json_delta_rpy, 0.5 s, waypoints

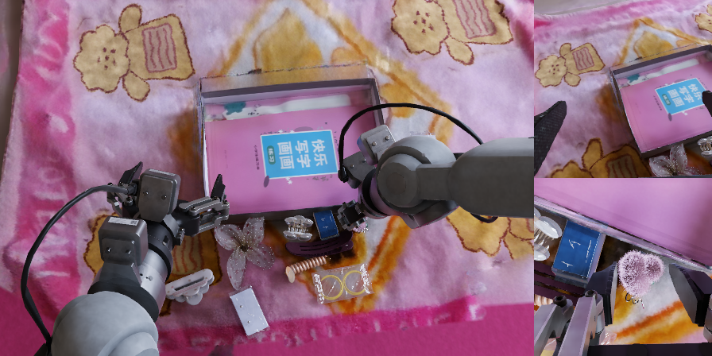R 452 -50 28, 14 8 -99, 50 -87 0, 46. L 430 212 264, 82 -12 -56, -14 -99 0, 100. Camera 94 94 1064, 38 1 -93, 2 -100 0

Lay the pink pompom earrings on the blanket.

{"right": {"position": {"x": 0.0, "y": -1.5, "z": -13.4}, "rotation": {"roll": 0.0, "pitch": 0.1, "yaw": 0.0}, "grip": 0.41}}
